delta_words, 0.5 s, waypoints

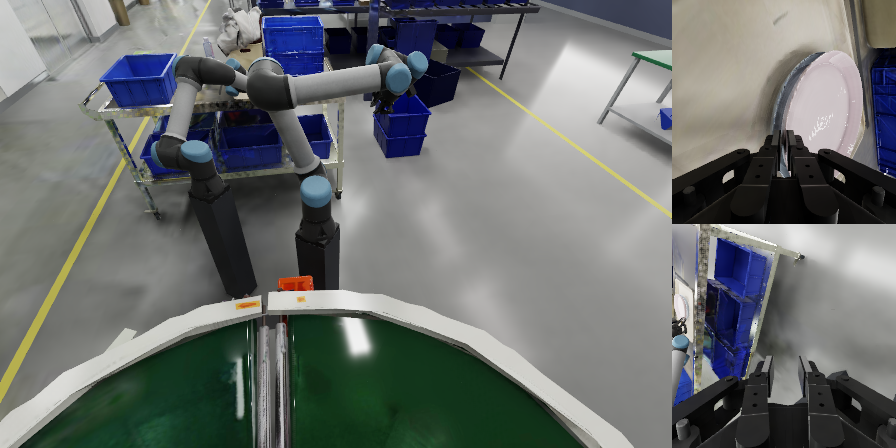R 165 568 1287, -36 75 55, 41 66 -63, 24. L -523 833 2167, 24 72 65, 26 -70 67, 6. Camera 976, 0 69 72, 100 -1 0

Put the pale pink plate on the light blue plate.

R tipaway 0 close 1 L left 1 up 5 near 4 tipaway 0 open 15
